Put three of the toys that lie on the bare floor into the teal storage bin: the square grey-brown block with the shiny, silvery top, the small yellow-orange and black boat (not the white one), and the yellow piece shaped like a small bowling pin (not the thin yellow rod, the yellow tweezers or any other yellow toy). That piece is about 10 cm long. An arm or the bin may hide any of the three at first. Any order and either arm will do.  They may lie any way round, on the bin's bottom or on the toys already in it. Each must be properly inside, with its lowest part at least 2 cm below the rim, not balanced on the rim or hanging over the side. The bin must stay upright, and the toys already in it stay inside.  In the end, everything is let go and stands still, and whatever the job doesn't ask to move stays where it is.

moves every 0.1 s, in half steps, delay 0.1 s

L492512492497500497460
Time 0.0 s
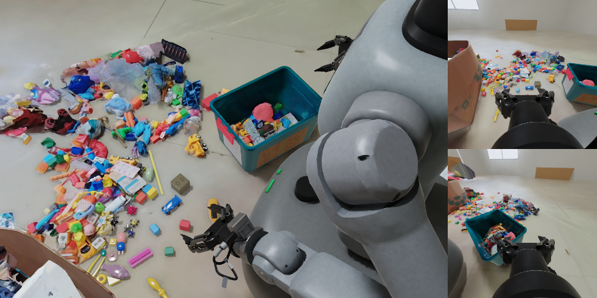C556 R577745505421558518521498598097e654693403 L484747364440559554567500574097e589669264

L483524484495500495460
L463550464481500485463
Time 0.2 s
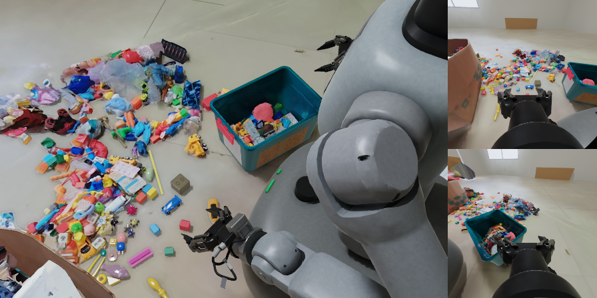C556 R577745505421558518521498598097e654693403 L484748364441561553567499574078e588670264

L453574447469500476482e413542487
L436578441467502474493e384550484
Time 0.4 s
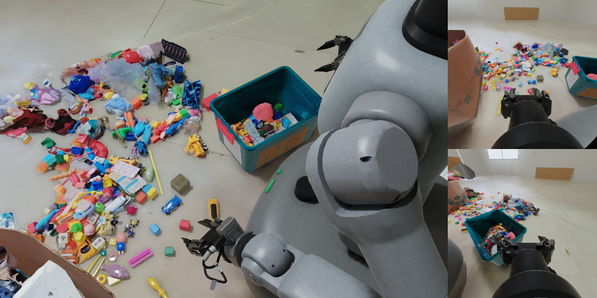C556 R577745505421558518521498598097e654693403 L481755359446570548567500575055e583673264

L435586437466506471500
L431586436468504478500
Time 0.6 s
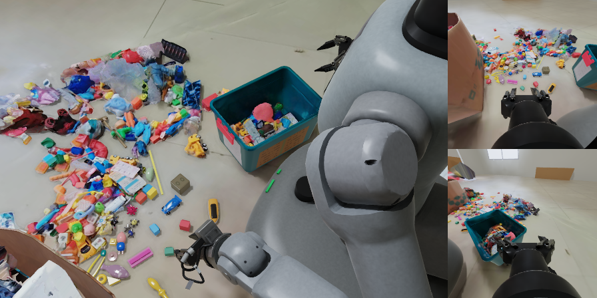C556 R577745505421558518521498598097e654693403 L475764353455580540568502574051e570677261

L434586435471502485500e299470454
L452582441476502488500e361478481
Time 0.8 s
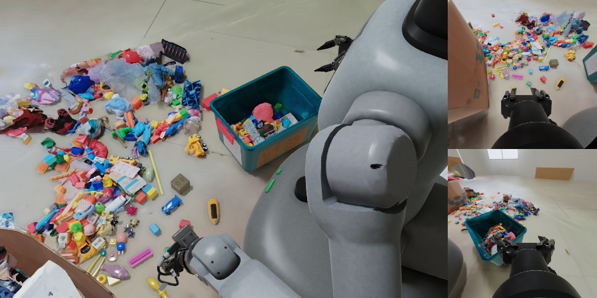C556 R577745505421558518521498598097e654693403 L468772347461587532568504573051e552676257

L459568449481500493500
L475548467488498497500
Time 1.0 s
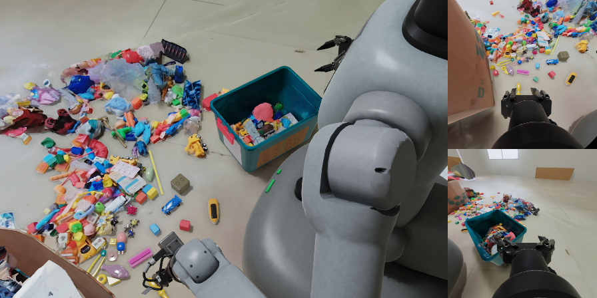C556 R577745505421558518521498598097e654693403 L463779342464590525569507572051e539675255

L483532477492500498500e455490499
L492516490e464486495
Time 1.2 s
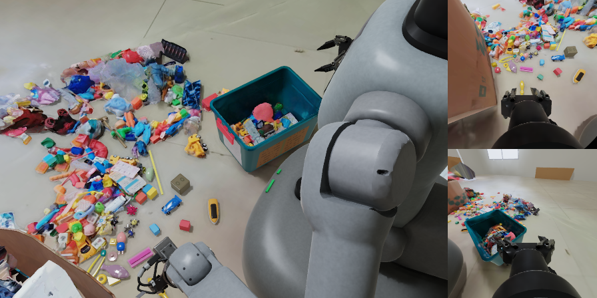C556 R577745505421558518521498598097e654693403 L461783339465591522568509572051e535675256

L494506492
hold
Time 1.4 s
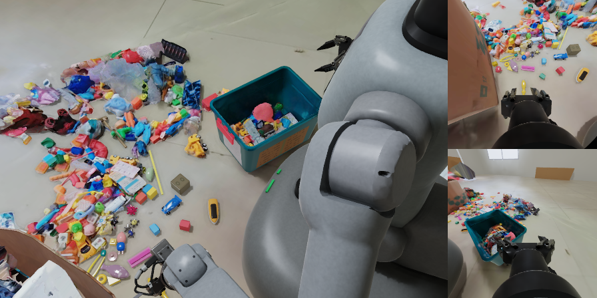C556 R577745505421558518521498598097e654693403 L460784338465591521569510572051e532674256

hold
hold
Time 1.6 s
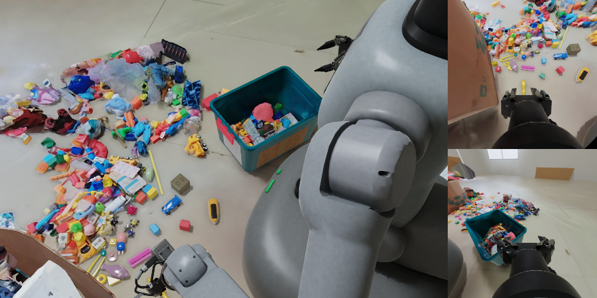C556 R577745505421558518521498598097e654693403 L460785338465592521569510572051e532674256

L497518505500498500500
L491534510
L484554515500496500500e471522528
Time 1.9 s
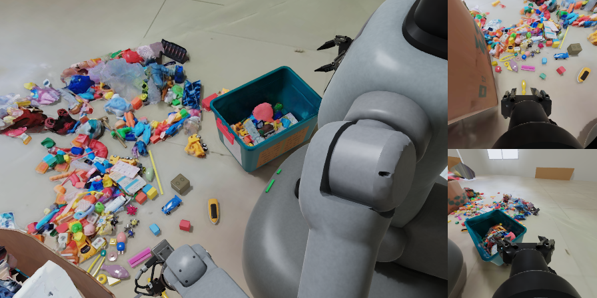C556 R577745505421558518521498598097e654693403 L459787339465591520568510572051e531675257

L478566513500494500500e461524534
L478564507
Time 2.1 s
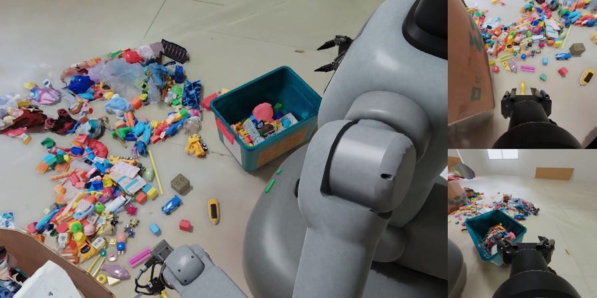C556 R577745505421558518521498598097e654693403 L457792341465591521567509573051e529678260

L483556504
L488538505500500500490
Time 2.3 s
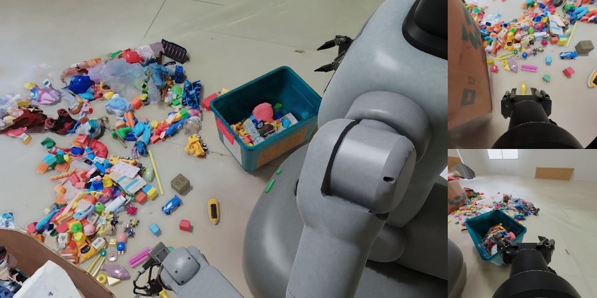C556 R577745505421558518521498598097e654693403 L455798342464591520566510574051e526680264

L491526502500500500490e470500511
L496514501500500500460e468492505
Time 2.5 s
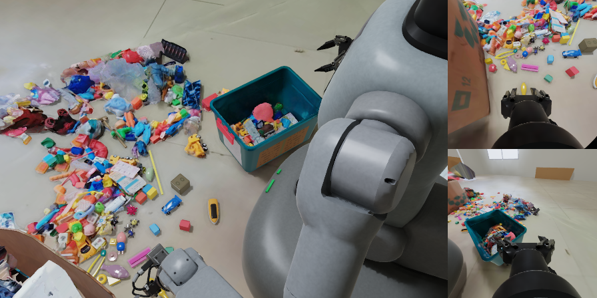C556 R577745505421558518521498598097e654693403 L454801342465591520566509574045e525681266

L495506497498500500460
L498502500498500500469
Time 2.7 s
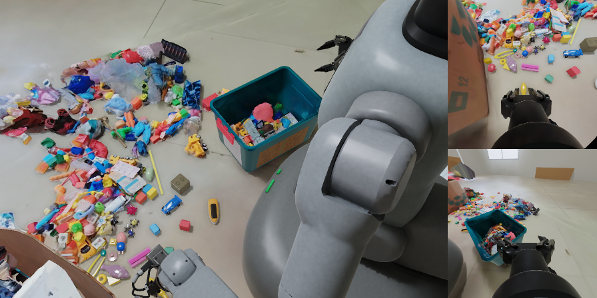C556 R577745505421558518521498598097e654693403 L454802342464591520566509574026e522680266

L500500500500500500481
L502502500500500500481
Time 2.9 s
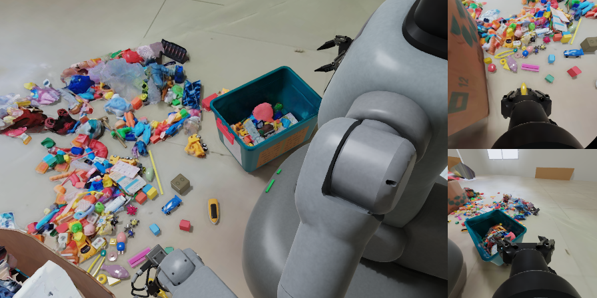C556 R577745505421558518521498598097e654693403 L453802342465591520566510574020e521680266

L502502500500500500481
hold
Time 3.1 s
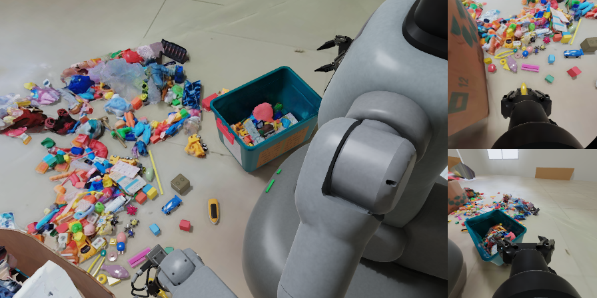C556 R577745505421558518521498598097e654693403 L453802342464591520566510574020e521680266

L501484502
L503468503
L504430509
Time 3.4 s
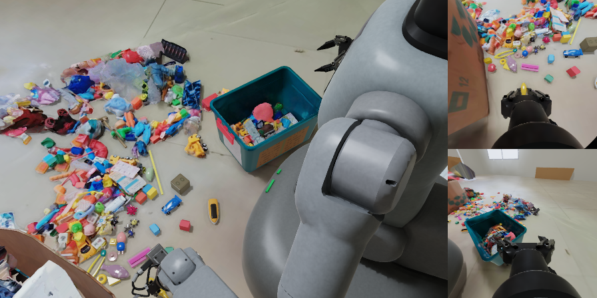C556 R577745505421558518521498598097e654693403 L454801342465592520566510574020e522680265

L506404516504502499490e475446459
L513382538513506499490e462428452
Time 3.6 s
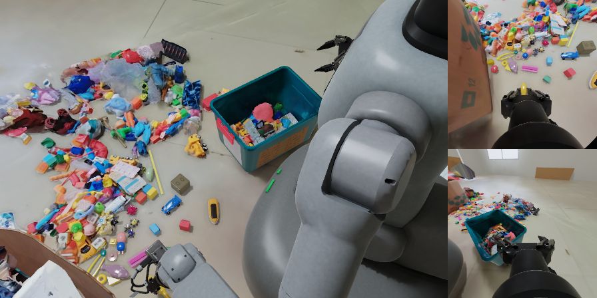C556 R577745505421558518521498598097e654693403 L455794342465592519566509574020e521676262

L521374548515508499490
L542384572517510496490
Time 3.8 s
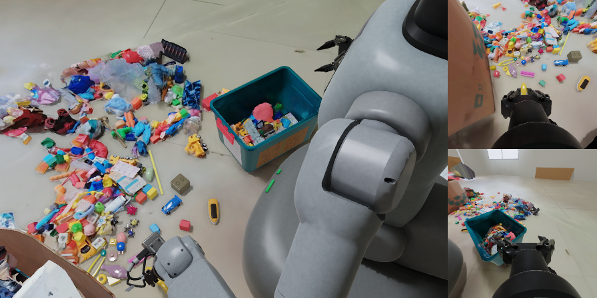C556 R577745505421558518521498598097e654693403 L456782345466591524567506574020e517669257

L545392585521512497490e470448478
L557412598521514497490e467464492
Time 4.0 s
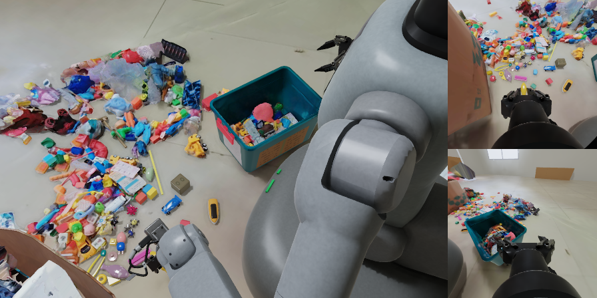C556 R577745505421558518521498598097e654693403 L460771353468590531570500572020e516664254

L561430603519514496490
L571448616520514495490
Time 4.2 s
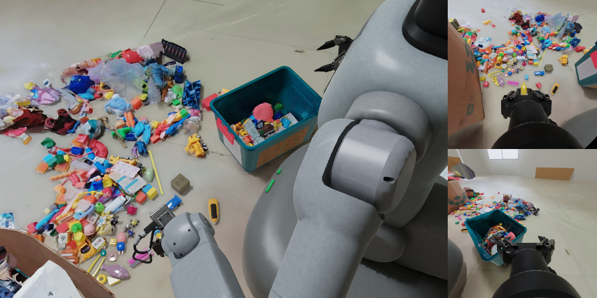C556 R577745505421558518521498598097e654693403 L465763362471588538573495568020e513661254

L568458617520514495490e487532530
L570466620518514492490e478538540
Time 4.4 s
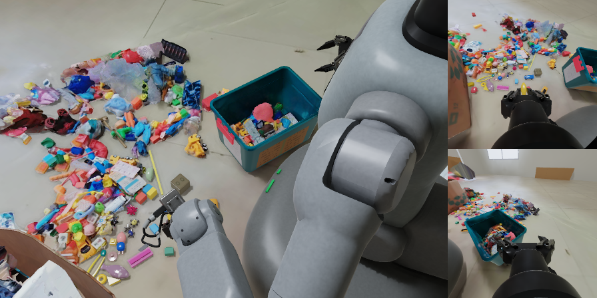C556 R577745505421558518521498598097e654693403 L472759373474585545576489564020e512664256

L568468617514514493490
L570468618510516492490
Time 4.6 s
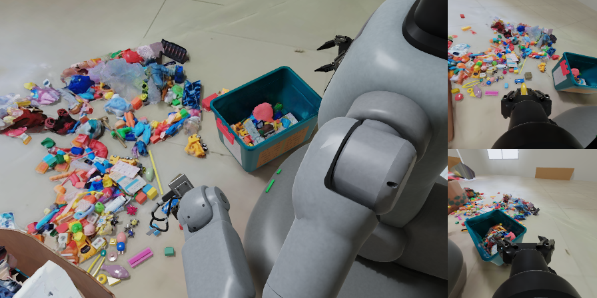C556 R577745505421558518521498598097e654693403 L479756385479583551578483560020e511668260

L570466620508516492490e481558570
L566466619508512492490e474554582
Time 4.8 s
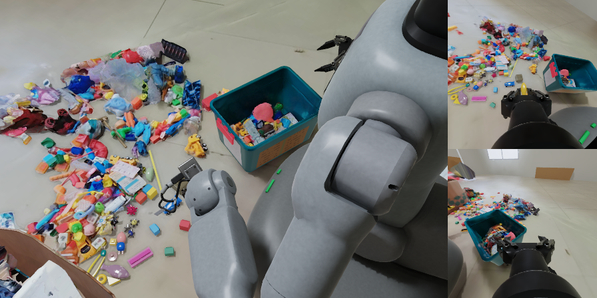C556 R577745505421558518521498598097e654693403 L486753397484582555581479555020e510675267

L568470617504512491490
L569472615502512492490
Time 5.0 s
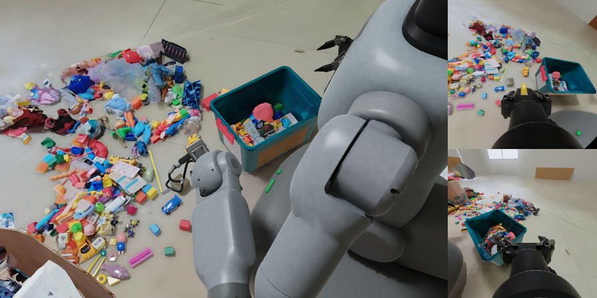C556 R577745505421558518521498598097e654693403 L493750408489581557582475551020e507680275

L564468616501512494490e442524612
L567472613501510494490e449520617
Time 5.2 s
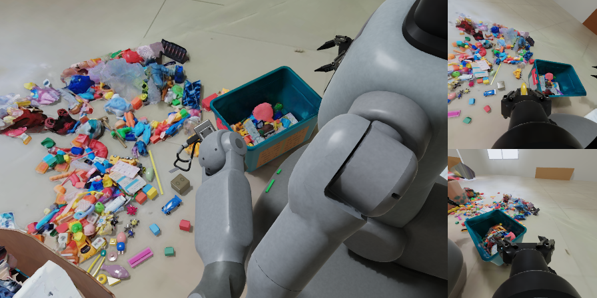C556 R577745505421558518521498598097e654693403 L500747420494581558583472548020e503684286

L563472614501510496490
L567474615499506496490
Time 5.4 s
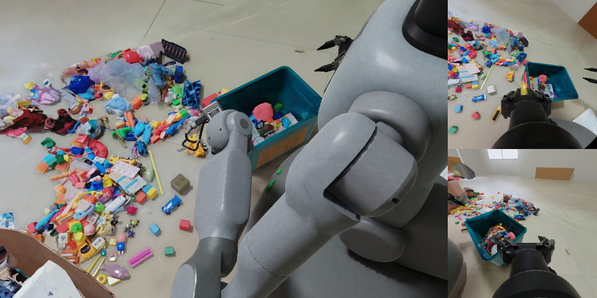C556 R577745505421558518521498598097e654693403 L506744431497581558584471545020e498686298

L567474615e497522631
L567492615e501512630
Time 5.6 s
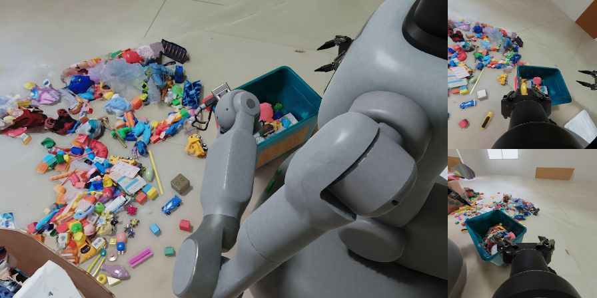C556 R577745505421558518521498598097e654693403 L513741443499581558585469544020e498690310

L565510614
L557552598
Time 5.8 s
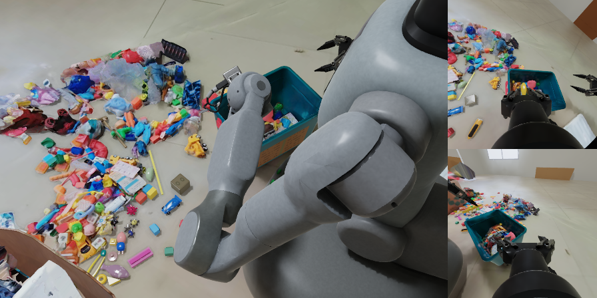C556 R577745505421558518521498598097e654693403 L520740455500581559585469543020e499691323

L548582584
L528620548e504492559
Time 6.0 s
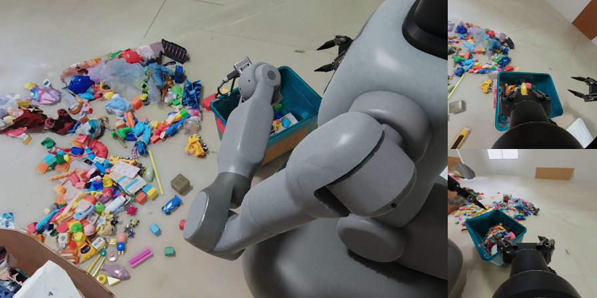C556 R577745505421558518521498598097e654693403 L526745465500581559585469543020e502692333

L518630529e495488544
L497630505
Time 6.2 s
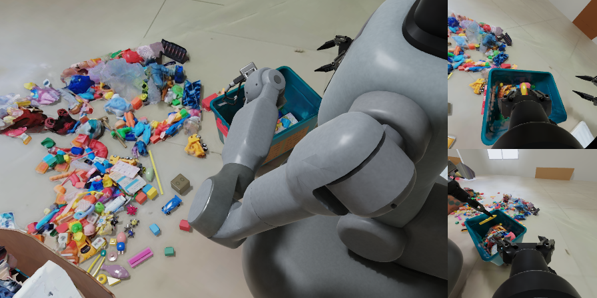C556 R577745505421558518521498598097e654693403 L529756470500581559584468543020e504692339

L498618500
L497596495
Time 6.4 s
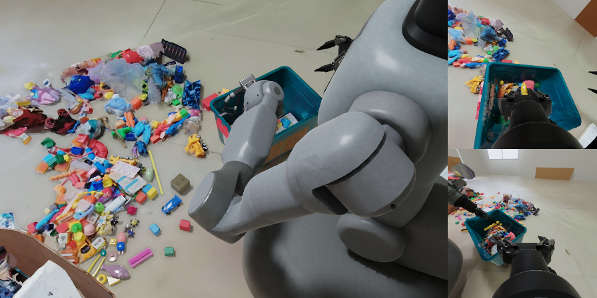C556 R577745505421558518521498598097e654693403 L529768472500581559585469543020e504692341

L498582493
L500552498e503498515
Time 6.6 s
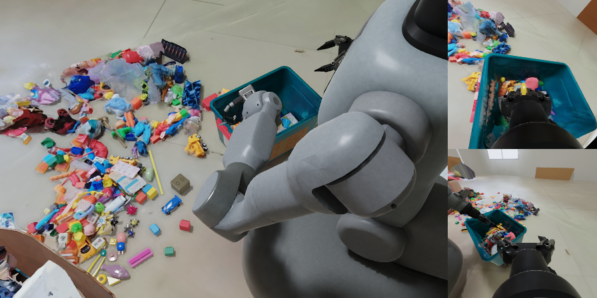C556 R577745505421558518521498598097e654693403 L529775471500581558585469543020e506692342

L501536496e497494512
L500514502500502500519
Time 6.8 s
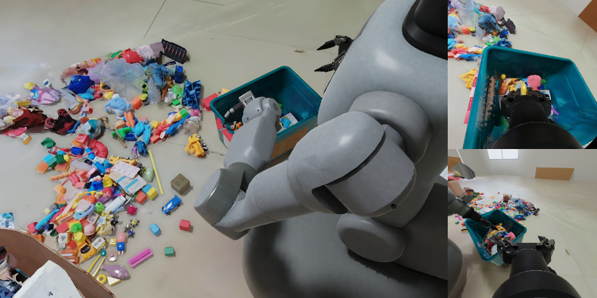C556 R577745505421558518521498598097e654693403 L529782471500581558585469544020e506692343

L500508500500500500519
L499506496500500502516
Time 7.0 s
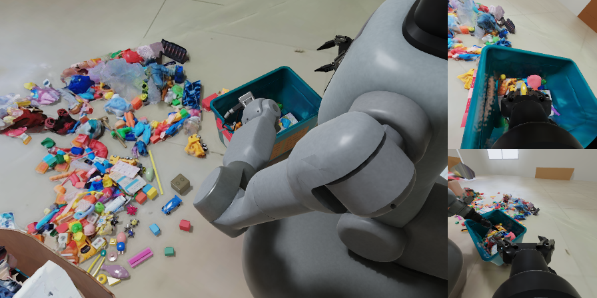C556 R577745505421558518521498598097e654693403 L529783471500581558585469543027e506692344

L502502499500500500505
hold
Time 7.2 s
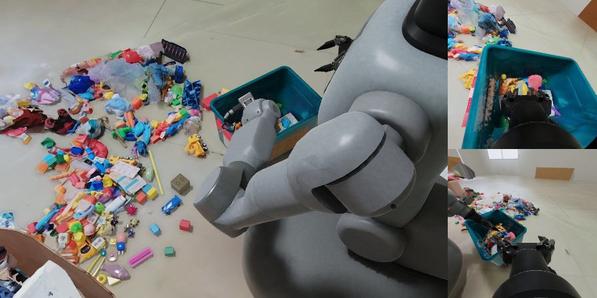C556 R577745505421558518521498598097e654693403 L529783471499581558585470543037e506692344

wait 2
L502478499
L500456498
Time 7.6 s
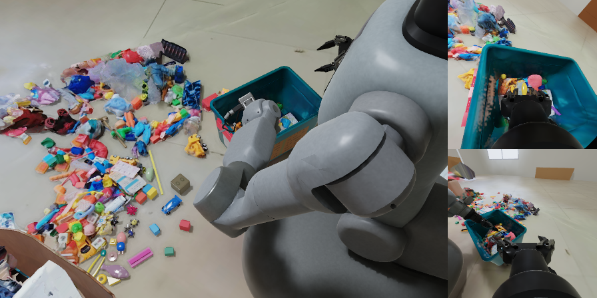C556 R577745505421558518521498598097e654693403 L529783471500581558585470543037e506692344

L500408500
L498372501
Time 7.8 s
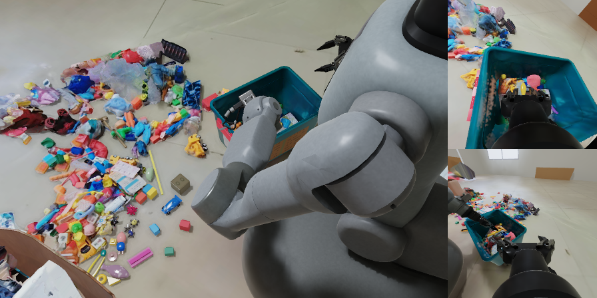C556 R577745505421558518521498598097e654693403 L529778469500582557585470544037e504691342

L496346493
L491342479
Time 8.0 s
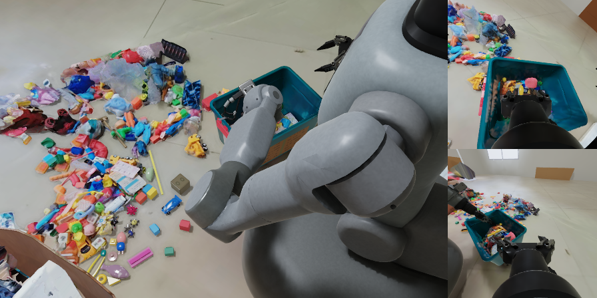C556 R577745505421558518521498598097e654693403 L529766468499582557585470544037e501690340

L472362444e432462449
L462378421505500503500e423452428
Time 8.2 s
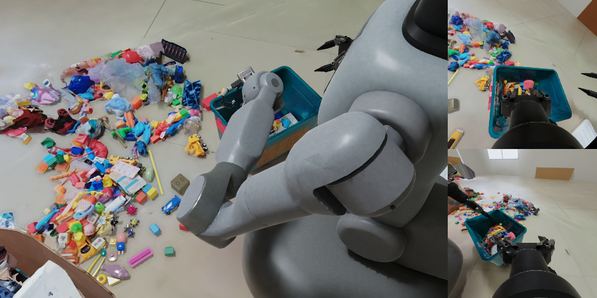C556 R577745505421558518521498598097e654693403 L527752464500582557584469544037e496688336

L444424390502498509500
L453452380504498507500
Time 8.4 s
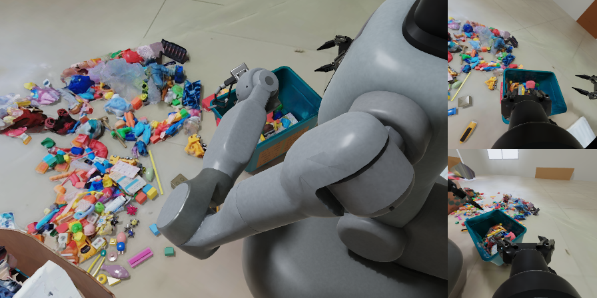C556 R577745505421558518521498598097e654693403 L521742455498582558585471545037e489683327

L441480369504496507500
L442490367504496509500e475442356
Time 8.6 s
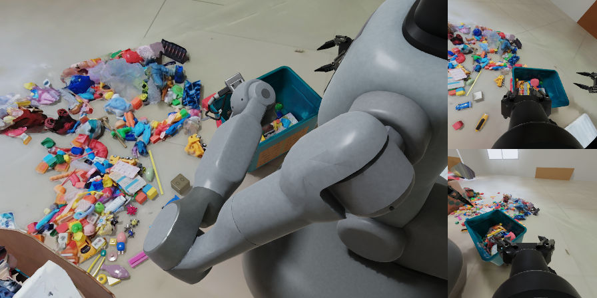C556 R577745505421558518521498598097e654693403 L515739442494581558585473546037e485679314

L442496367502494509500e487434359
L446498366502494509500
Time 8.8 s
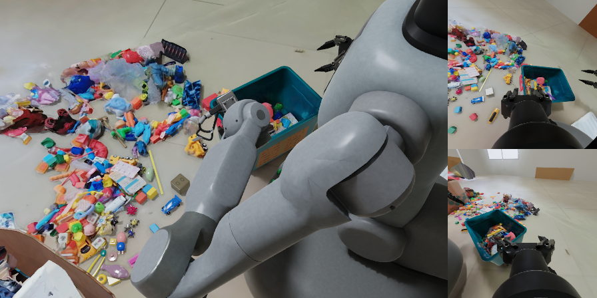C556 R577745505421558518521498598097e654693403 L508738429490580559585475547037e483673299

L444500365502494511500
L443500363502494511500
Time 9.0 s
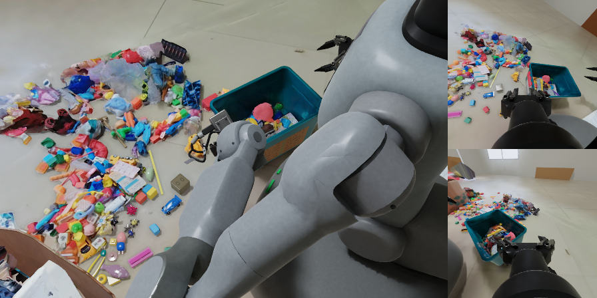C556 R577745505421558518521498598097e654693403 L501738415486579560584478549037e484665285

L442502365502494511500
L441504362502492511500
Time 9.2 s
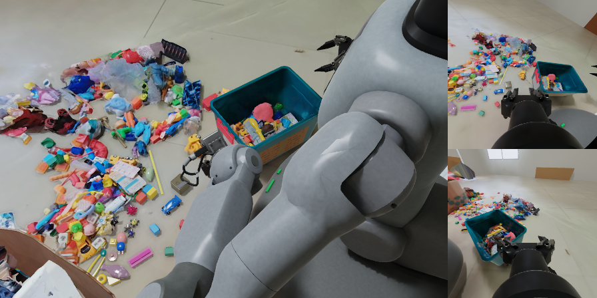C556 R577745505421558518521498598097e654693403 L495738402481578560584481551037e486655272

L441504362500492508500e541386405
L441506362500494508500e544382422
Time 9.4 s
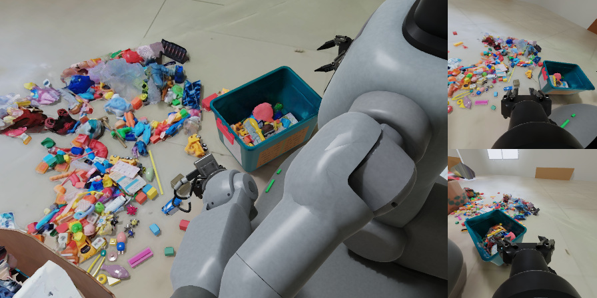C556 R577745505421558518521498598097e654693403 L489739388477576560583483553037e489643262

L433502367502494511500
L432506362500494510500
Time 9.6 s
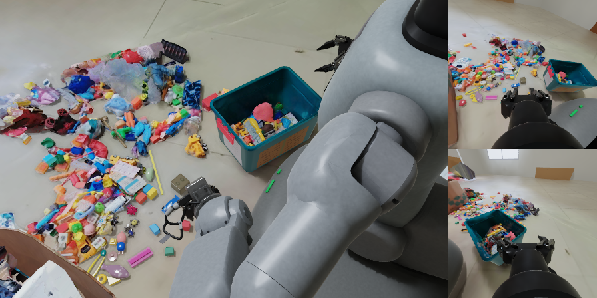C556 R577745505421558518521498598097e654693403 L482739375473575561583485555037e493631254

L445508380498494508500
L453508396497496505500
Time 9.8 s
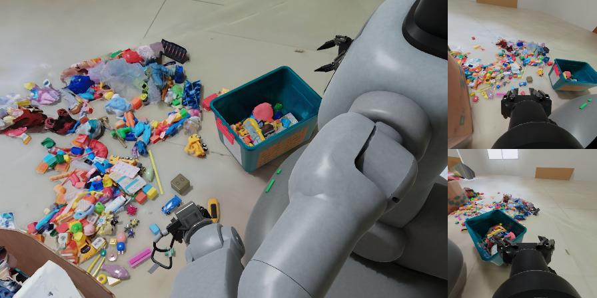C556 R577745505421558518521498598097e654693403 L476739362469574561582488556037e496620251

L470506429
L475506449
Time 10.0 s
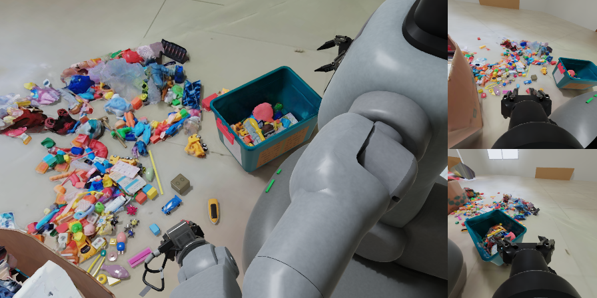C556 R577745505421558518521498598097e654693403 L472739353468573560581489557037e497614250

L491502477
L495502488
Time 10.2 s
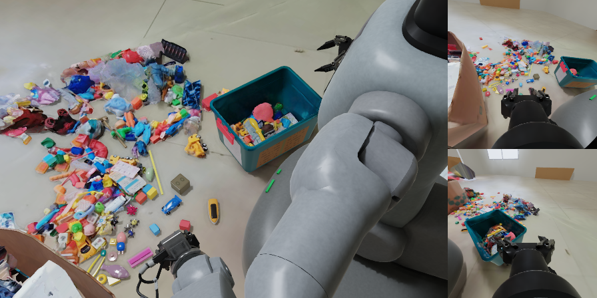C556 R577745505421558518521498598097e654693403 L470739349468574560581490557037e498611250

hold
hold
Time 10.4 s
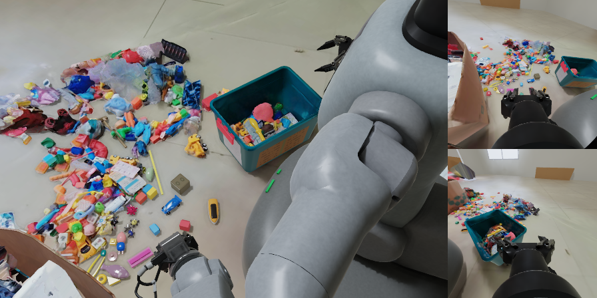C556 R577745505421558518521498598097e654693403 L470740349468574559581490557037e498611250

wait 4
R491484494498498500477
R484466488495494497477
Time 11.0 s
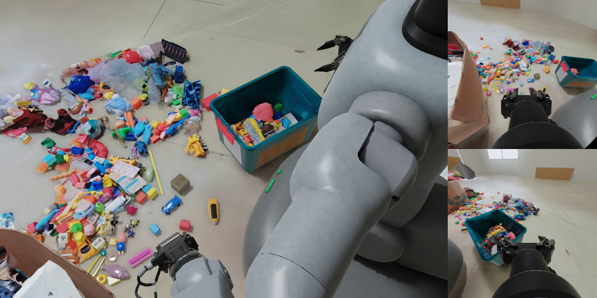C556 R577745505421558518521498598094e655692403 L470740348468574559581490557037e498611250

R446466458485482492483e541474545
R411476433478472489500e541472576
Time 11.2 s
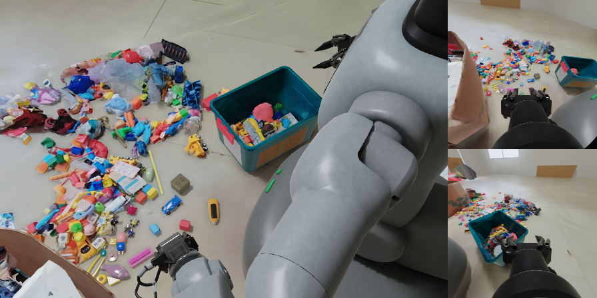C556 R575741503421560514519502598077e656691405 L470740348468574559581490557037e498611250

R391496414473458485500
R386504411470452487500
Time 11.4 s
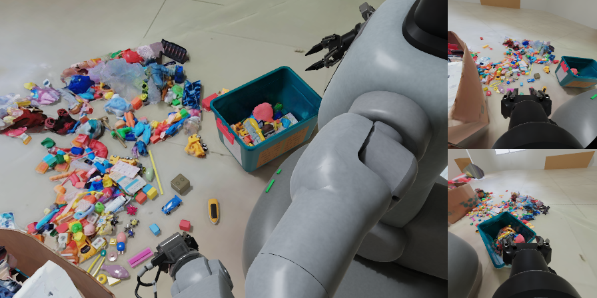C556 R565740495423564500508511599075e660689413 L470740348468574559581490557037e498611250

R389514415472448487500
R393520414474446488500e465472662
